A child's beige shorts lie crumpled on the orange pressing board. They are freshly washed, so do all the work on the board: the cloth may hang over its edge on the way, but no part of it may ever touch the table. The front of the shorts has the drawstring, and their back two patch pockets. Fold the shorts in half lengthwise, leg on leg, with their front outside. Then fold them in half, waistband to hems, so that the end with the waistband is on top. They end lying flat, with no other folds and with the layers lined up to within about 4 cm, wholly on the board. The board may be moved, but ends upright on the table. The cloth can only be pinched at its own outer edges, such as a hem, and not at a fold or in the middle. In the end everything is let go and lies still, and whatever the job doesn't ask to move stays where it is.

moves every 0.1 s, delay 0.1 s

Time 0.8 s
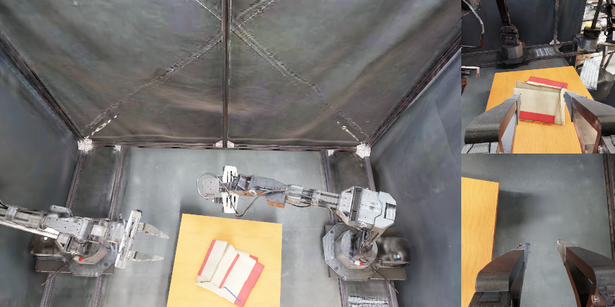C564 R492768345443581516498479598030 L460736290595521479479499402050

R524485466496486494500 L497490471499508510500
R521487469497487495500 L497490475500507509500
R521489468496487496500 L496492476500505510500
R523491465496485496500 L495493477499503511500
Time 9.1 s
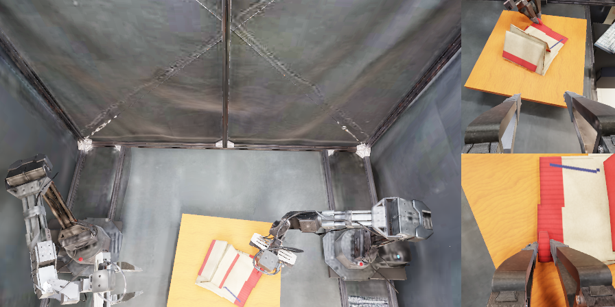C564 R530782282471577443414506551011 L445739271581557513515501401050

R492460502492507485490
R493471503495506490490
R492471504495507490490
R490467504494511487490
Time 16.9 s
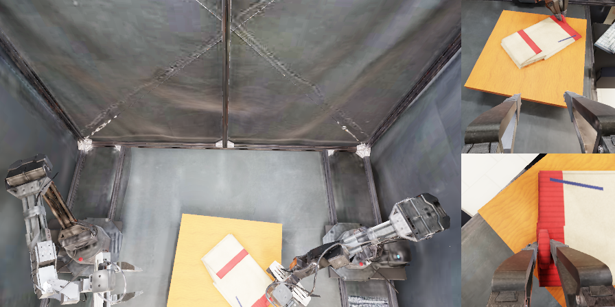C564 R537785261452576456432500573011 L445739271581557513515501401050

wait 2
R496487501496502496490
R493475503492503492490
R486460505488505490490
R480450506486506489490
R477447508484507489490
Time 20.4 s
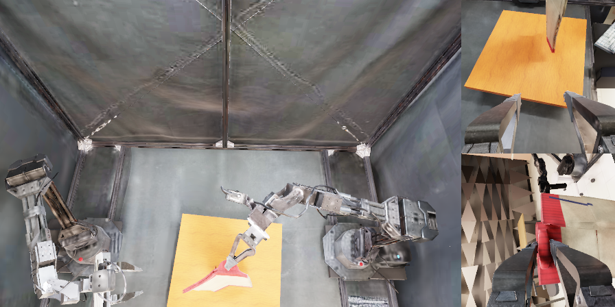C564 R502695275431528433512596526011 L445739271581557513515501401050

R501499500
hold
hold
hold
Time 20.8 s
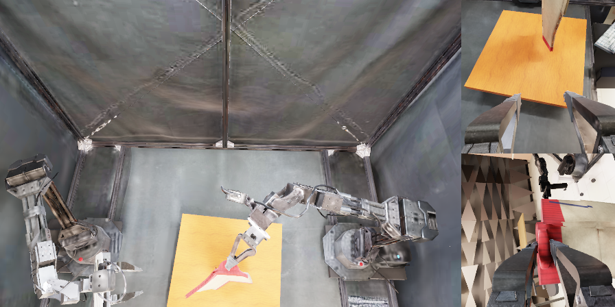C564 R502694275431528433512596527011 L445739271581557513515501401050

hold
hold
hold
hold
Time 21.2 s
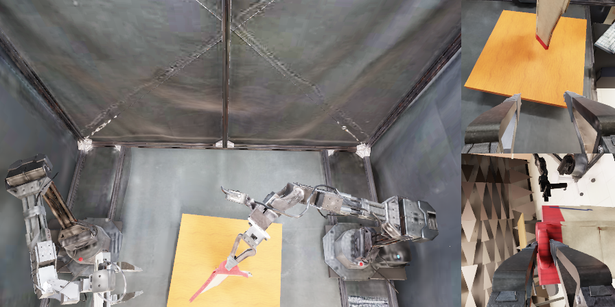C564 R502694275432528433512596527011 L445739271581557513515501401050

hold
hold
hold
hold
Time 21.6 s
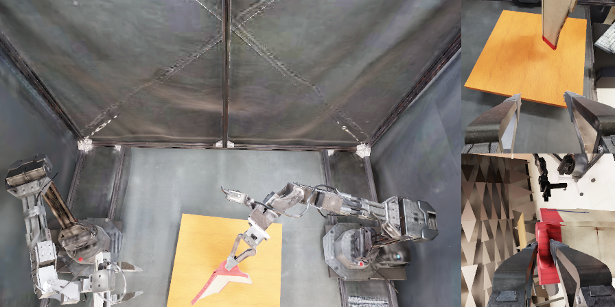C564 R502694275432528433512596527011 L445739271581557513515501401050

hold
hold
hold
hold
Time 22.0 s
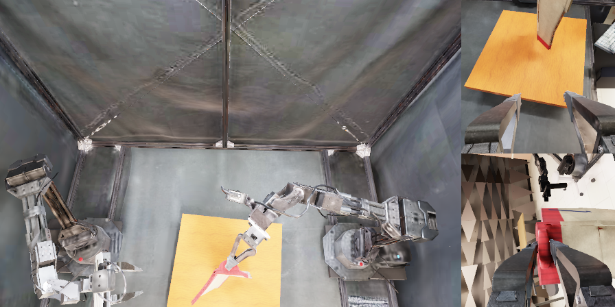C564 R502694275432528433512596527011 L445739271581557513515501401050

hold
hold
hold
hold
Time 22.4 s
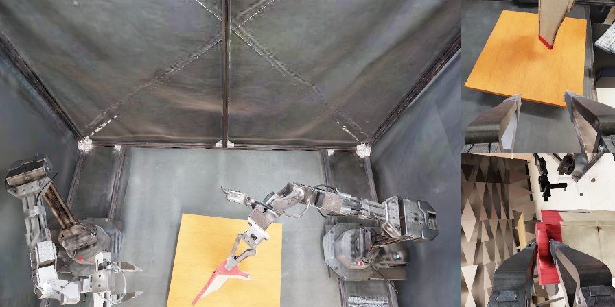C564 R502694275432528433512596527011 L445739271581557513515501401050

hold
hold
hold
hold
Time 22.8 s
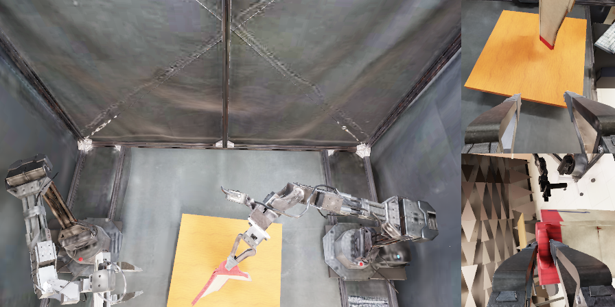C564 R502694275432528433512596527011 L445739271581557513515501401050

hold
hold
hold
hold
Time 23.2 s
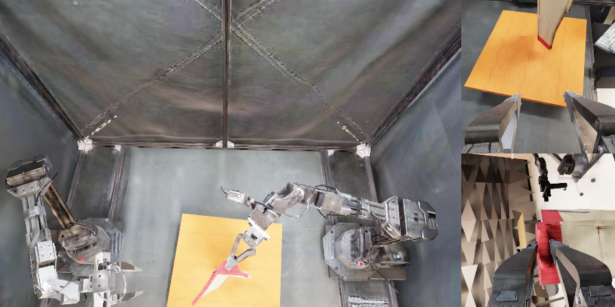C564 R502694275432528433512596527011 L445739271581557513515501401050

hold
hold
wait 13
R497501490
R495500478
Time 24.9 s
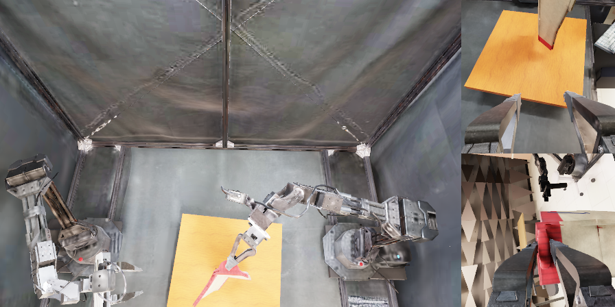C564 R502694275431528433512596527011 L445739271581557513515501401050

R492501466
R489503459
R488505464
R488505465
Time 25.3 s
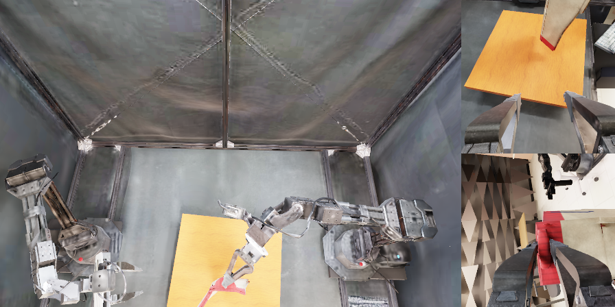C564 R499694263432527432512596526011 L445739271581557513515501401050

R487505463
R489504465
R489504463
R487504463
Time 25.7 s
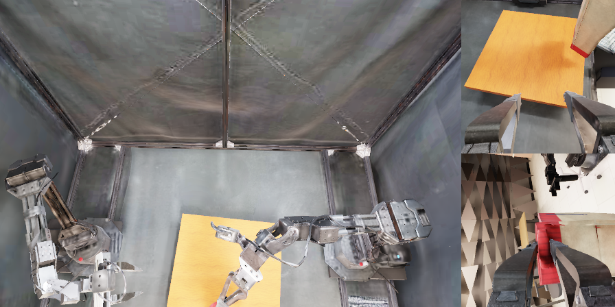C564 R496694251432527432513596526011 L445739271581557513515501401050

R489504466
R489506463
R488506462
R491506471
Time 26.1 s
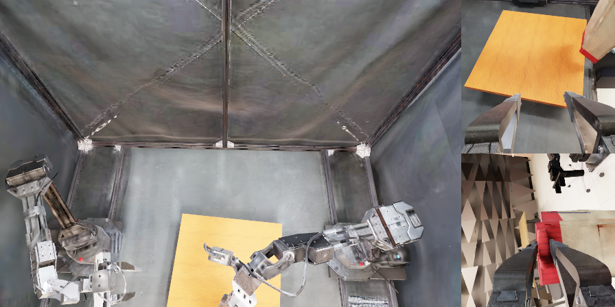C564 R492695240432528432513596526011 L445739271581557513515501401050

R494507478
R494506484
R495508485
R497511485
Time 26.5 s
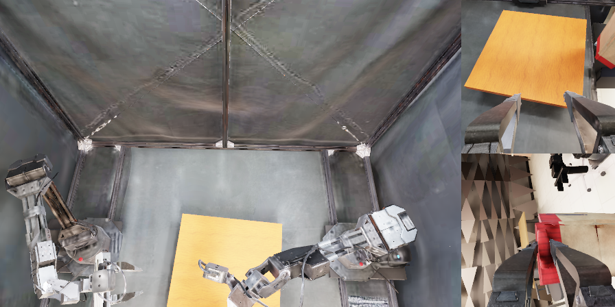C564 R490697233432528432513596526011 L445739271581557513515501401050

R498514489
R498519493
R498526497
R500528499
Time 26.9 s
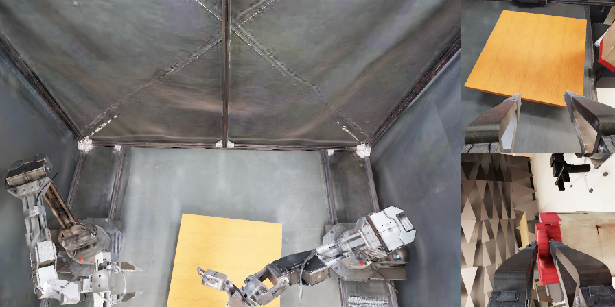C564 R489701230431527432512596526011 L445739271581557513515501401050

R501531503
R502531508
R504525519
R504519530
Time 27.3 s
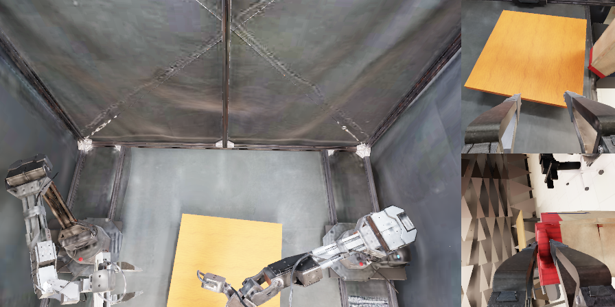C564 R490712231433528431512596527010 L445739271581557513515501401050

R504511540
R505509544
R505507534500501500490
R506505534
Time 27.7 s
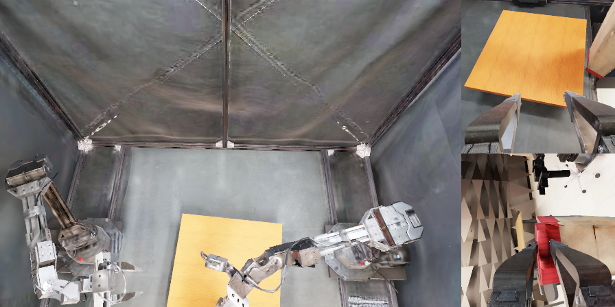C564 R490714245431527433511596526010 L445739271581557513515501401050

R507506536
R506505532
R505508535500501500490
R507510536
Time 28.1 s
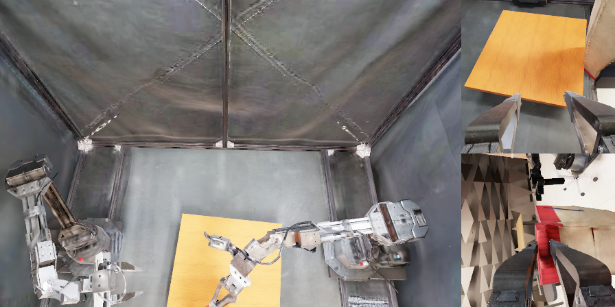C564 R492715255431526432510596526010 L445739271581557513515501401050

R507509531
R506512533501501500490
R507517534
R507516532
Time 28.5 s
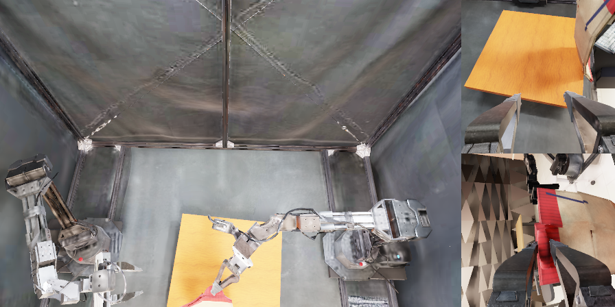C564 R494718266431526433509596527010 L445739271581557513515501401050

R506518535
R508522534501500500490
R507523532
R507524533500500500490
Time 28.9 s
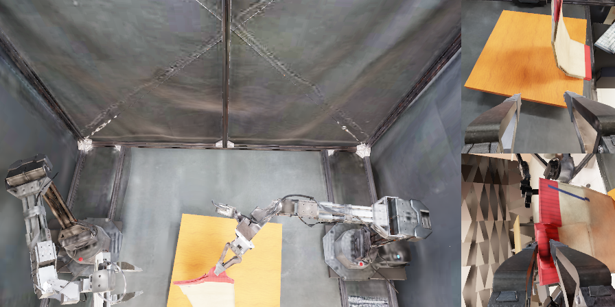C564 R495723278430526433508596528010 L445739271581557513515501401050

R507526533
R507527531500500499490
R506530532
R506532532500500499490
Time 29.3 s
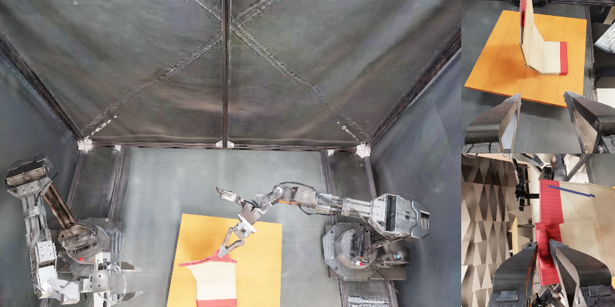C564 R497729290429525434506595530010 L445739271581557513515501401050

R506530531
R506530532
R507530533499500498490
R507529531500500499490
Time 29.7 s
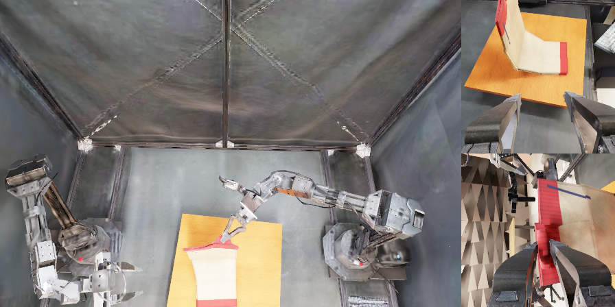C564 R499737301429525434505595531010 L445739271581557513515501401050

R507527533
R508526532500499499490
R507523526
R506520523500500499490
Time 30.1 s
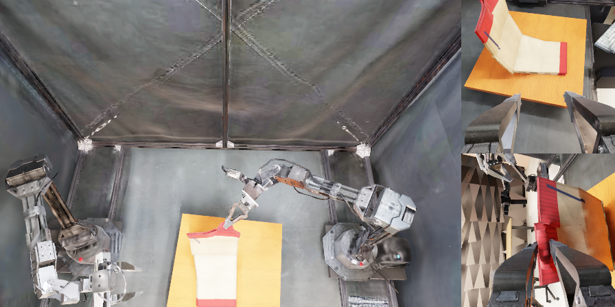C564 R501744312429525435504595532010 L445739271581557513515501401050

R505515520
R504513519501500500490
R503509513
R502508511
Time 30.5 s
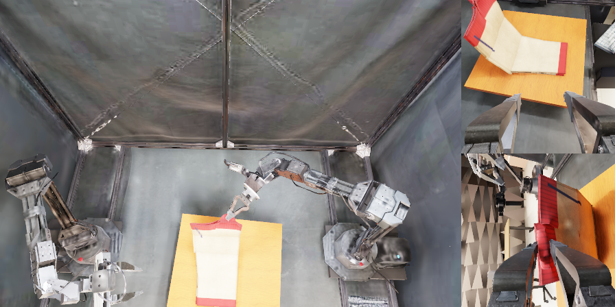C564 R502748318428526435504594533010 L445739271581557513515501401050

R502507509
R502507511
R503506511500500501490
R502505507
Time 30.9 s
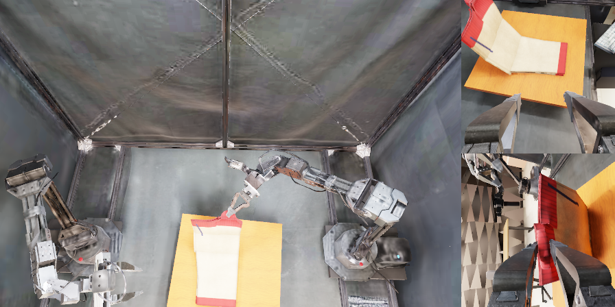C564 R502749321428526435503594534010 L445739271581557513515501401050

R502504506
R501505507
R502506509
R502505507
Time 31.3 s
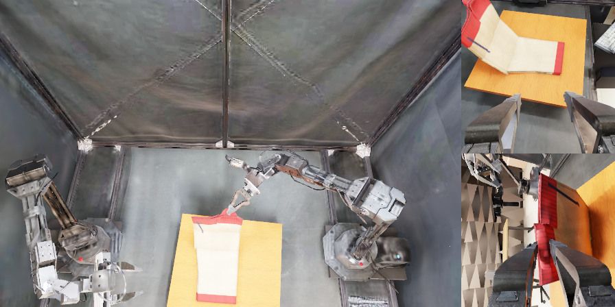C564 R503750323428526435503594534010 L445739271581557513515501401050

R502503504
R501503502
R501503501
R501502502
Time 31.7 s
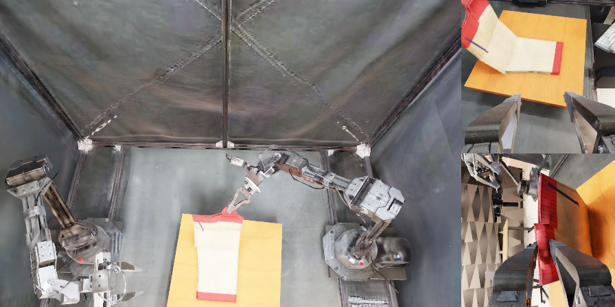C564 R503751324428526435503594534010 L445739271581557513515501401050

hold
hold
hold
hold
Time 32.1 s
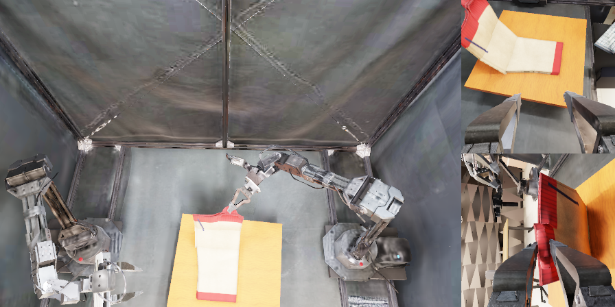C564 R503751324428526435503594534010 L445739271581557513515501401050

hold
R499496488503499500490
R498492476506498500490
R498487463509497500490
R499486453509497499490
R499489454509497499490
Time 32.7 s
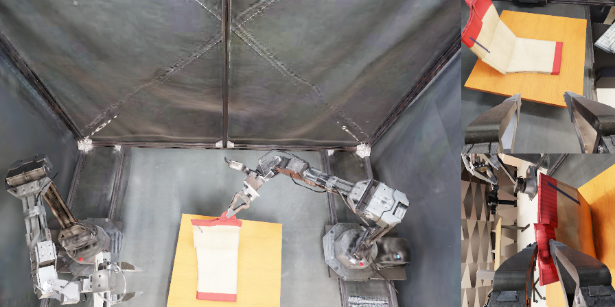C564 R502748316429531437502591542010 L445739271581557513515501401050

R499494455510498498490
R500498455511499498490
R501499457511499498490
R501503456513499499490
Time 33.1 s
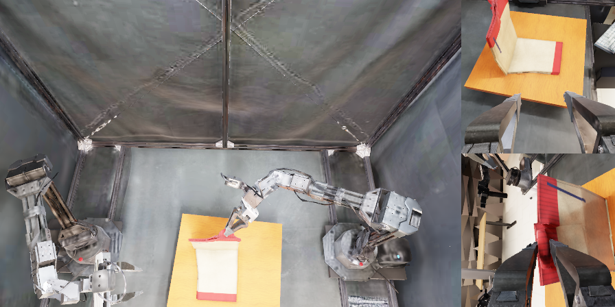C564 R500745302431540440503584554010 L445739271581557513515501401050

R500507456515499499490
R500509460514499499490
R501513460515499498490
R501517462517500498490
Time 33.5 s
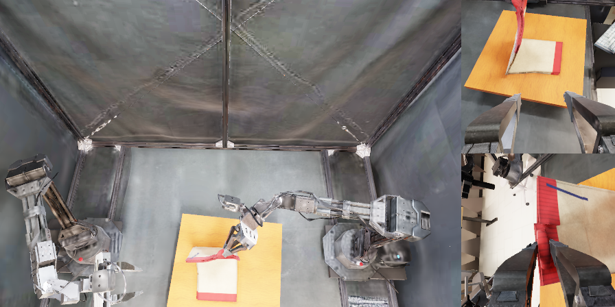C564 R499748289432551448504574567010 L445739271581557513515501401050

R501515468515500499490
R502518469516499500490
R501523470518500499490
R502519475514499499490
